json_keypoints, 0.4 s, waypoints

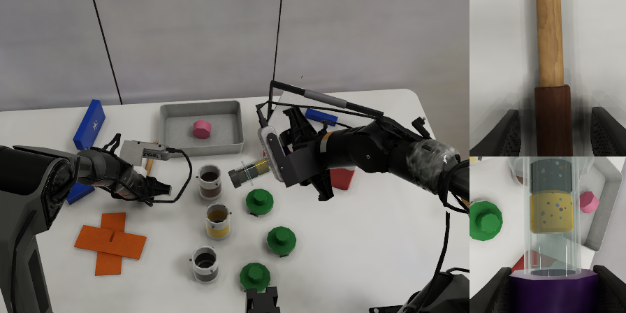R 268 -105 239, 49 43 -76, 71 31 63, 46. L 364 186 17, 35 -9 -93, -24 -97 0, 41. Camera -211 34 919, 58 -6 -81, -10 -99 0
{"right": {"points": [209.2, -155.8, 330.1, 244.7, -114.8, 218.1, 291.5, -94.3, 259.9]}, "left": {"points": [322.5, 196.3, 128.6, 357.2, 156.2, 16.7, 371.7, 215.3, 16.6]}}

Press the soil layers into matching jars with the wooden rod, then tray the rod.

{"right": {"points": [210.1, -155.7, 330.2, 261.5, -107.5, 232.6, 275.6, -101.1, 245.2]}, "left": {"points": [323.1, 196.1, 128.4, 362.9, 175.6, 16.7, 367.6, 195.1, 16.6]}}
